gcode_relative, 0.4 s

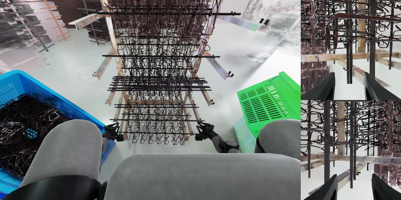R 467 -295 544, 87 39 -31, 32 3 95, 36. L 464 292 540, 87 -39 -30, -32 1 -95, 30. Base. Camera 66 60 1215, 70 0 -72, 0 -100 0

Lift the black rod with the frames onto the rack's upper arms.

T1 G91 G1 X-1.2 Y0.4 Z-12.1 A0.6 B-4.3 C0.0 S36.2
T2 G91 G1 X-0.1 Y-0.4 Z-11.6 A-0.3 B-4.4 C-0.1 S31.6
